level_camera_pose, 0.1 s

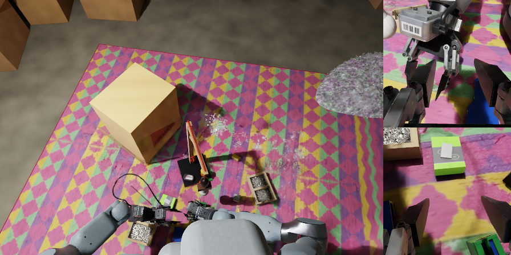R -59 1379 255, -57 75 33, 40 -10 91, 62. L -87 1262 192, 89 46 0, -1 2 -100, 43. Camera 1476, -2 88 48, 100 2 0
R485845314443575533540490591062 L478816298589546500499502400043

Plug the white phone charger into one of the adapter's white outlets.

R494843310445577532537488592063 L483813299593538503502502400043
